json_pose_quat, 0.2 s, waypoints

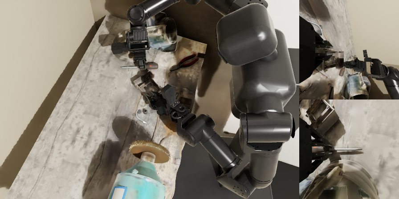R 424 -290 19, -10 -2 -100, 11 -99 1, 19. L 368 -88 54, 69 -65 -33, -68 -73 1, 17. Camera 309 636 1149, 5 -54 -84, -100 -8 0
{"right": {"position": [0.424, -0.290, 0.019], "rotation": [0.005, 0.997, 0.056, -0.049], "gripper": 0.019}, "left": {"position": [0.368, -0.088, 0.054], "rotation": [0.214, 0.760, -0.298, 0.536], "gripper": 0.017}}

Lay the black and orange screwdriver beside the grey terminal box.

{"right": {"position": [0.425, -0.291, 0.019], "rotation": [0.005, 0.997, 0.054, -0.047], "gripper": 0.006}, "left": {"position": [0.378, -0.100, 0.054], "rotation": [0.213, 0.758, -0.302, 0.537], "gripper": 0.016}}
